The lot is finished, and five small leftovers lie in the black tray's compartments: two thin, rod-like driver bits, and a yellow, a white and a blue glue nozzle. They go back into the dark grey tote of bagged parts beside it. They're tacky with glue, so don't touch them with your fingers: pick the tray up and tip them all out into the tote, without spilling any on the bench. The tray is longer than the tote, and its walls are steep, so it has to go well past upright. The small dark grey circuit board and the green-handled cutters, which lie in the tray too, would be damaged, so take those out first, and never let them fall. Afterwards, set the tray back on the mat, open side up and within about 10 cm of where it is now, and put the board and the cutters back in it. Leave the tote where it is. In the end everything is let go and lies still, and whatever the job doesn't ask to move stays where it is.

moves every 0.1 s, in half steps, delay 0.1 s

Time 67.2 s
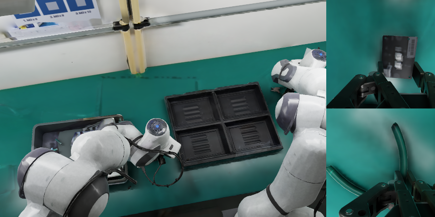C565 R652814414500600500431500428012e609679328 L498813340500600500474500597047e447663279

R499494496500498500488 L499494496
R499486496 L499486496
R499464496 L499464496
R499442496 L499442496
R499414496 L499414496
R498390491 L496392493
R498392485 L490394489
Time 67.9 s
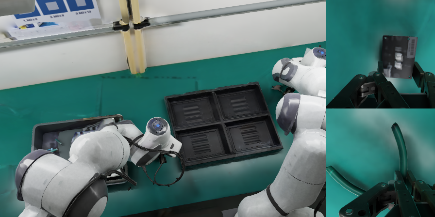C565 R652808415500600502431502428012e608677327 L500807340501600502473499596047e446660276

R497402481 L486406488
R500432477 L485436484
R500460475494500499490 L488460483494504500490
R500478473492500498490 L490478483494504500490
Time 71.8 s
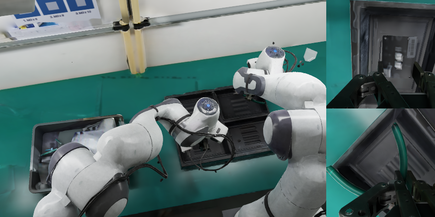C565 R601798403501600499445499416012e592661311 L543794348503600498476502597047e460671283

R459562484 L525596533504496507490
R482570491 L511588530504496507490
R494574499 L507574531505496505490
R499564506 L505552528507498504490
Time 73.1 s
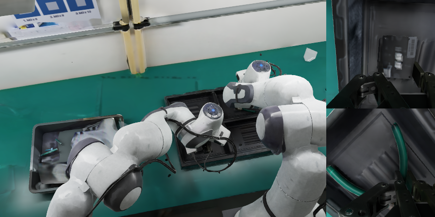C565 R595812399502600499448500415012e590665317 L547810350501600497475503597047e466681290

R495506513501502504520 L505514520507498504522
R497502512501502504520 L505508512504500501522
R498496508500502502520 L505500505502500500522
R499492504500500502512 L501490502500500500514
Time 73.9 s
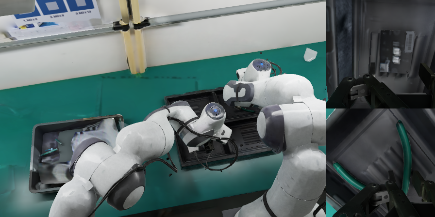C565 R594812401501600501448501415032e590665317 L549811354501600500474500597069e468683291

R503414488 L482414489
R508396485 L475400484
R518388484 L465394477
R529390483 L454398470494500500500
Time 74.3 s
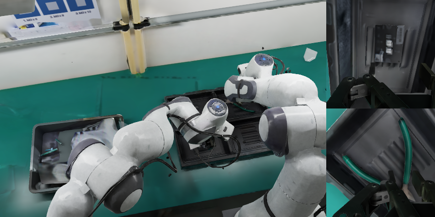C565 R594802404500600502447501415032e591662313 L549800356500600503474497597069e466679288

R542398482 L441406463492500500500
R551406484 L428414457492502500500
R559412486497496497500 L421420453491504502500
R561414486497494497500 L418422451491504502500
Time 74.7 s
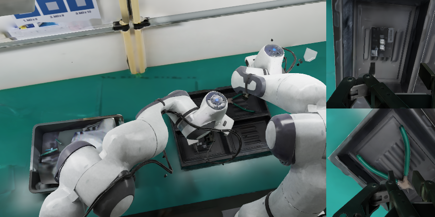C565 R599791404499600502445501416032e592658307 L545789357500600504473496596069e462673284

R553426484495494497500 L426434451491504502500
R541438483494492499500 L436446451490504500500
R527456482494492499500 L452464453490504500500
R515470481494492499500 L464480456490504500500
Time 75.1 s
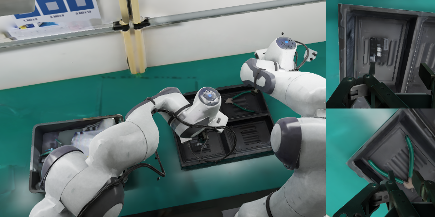C565 R606783405499600502445501417032e594657303 L538780355500600504472496596069e457666279

R510480478494492499500 L473490460492504500500
R508482477497492497500 L479494462492506500500
R507482479497492497500 L480494464492506500500
R507482479497492497500 L480492466492504500500
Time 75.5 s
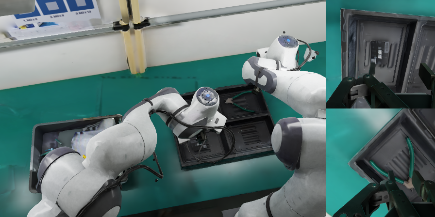C565 R607782406499600502445501416032e594656303 L536780354500600503473497596069e456665278

R505484479496494499500 L481490470492504500500
R502486484 L483490479
R499492487 L488492489
R496498491 L495496497
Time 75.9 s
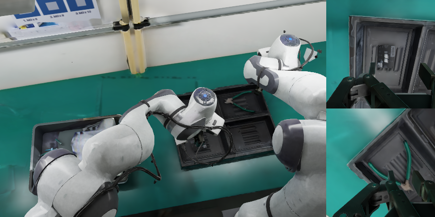C565 R608779404500600500447500415032e594656301 L534779350500600500474500597069e454663276

R496504493
R497506495 L506504501
R500504498 L505504503
L505504503
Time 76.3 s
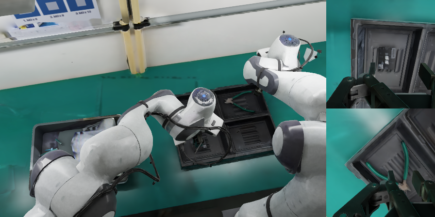C565 R607779403500600499448499415032e594655301 L533778350500600500475500597069e454662275

L505504503
R501500504 L505504503
R501500504 L505504503
R499500504 L505504503
R499500504 L505504503
L505502503
L505502505
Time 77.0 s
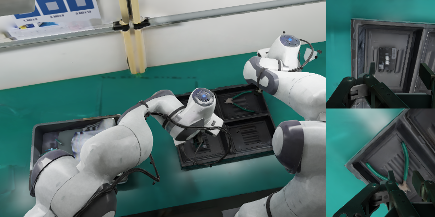C565 R608779403500600499448499415032e594655301 L533778349499600499475500597069e454662275

L507500506
L507498506
L505498503
L503500503
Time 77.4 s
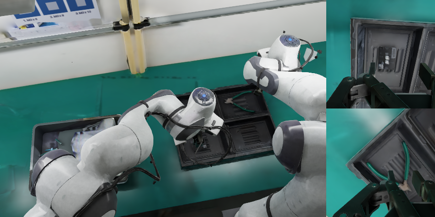C565 R608779403500600500448500415032e594655301 L533778350500600499475501597069e454663276

hold
hold
hold
hold
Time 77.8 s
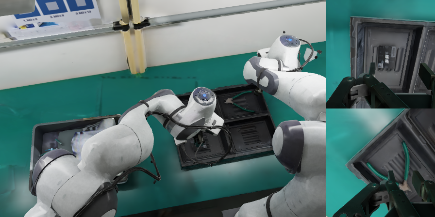C565 R608779403500600500448500415032e594655301 L534779350500600499475501597069e454663276

hold
hold
hold
hold
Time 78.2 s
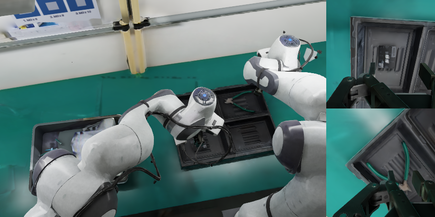C565 R608779403500600500448500415032e594655301 L534779350500600499475501597069e454663276

hold
hold
hold
hold
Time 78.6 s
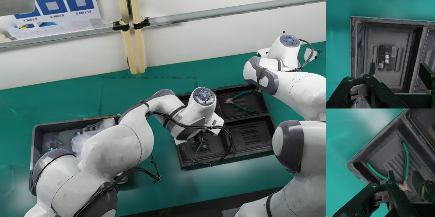C565 R607779403500600500448500415032e594655301 L534779350500600499475501597069e454663276

hold
hold
hold
hold
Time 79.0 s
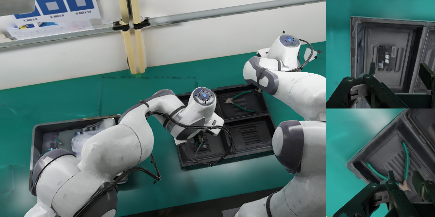C565 R607779403500600500448500415032e594655301 L534779350500600499475501597069e454663276

done
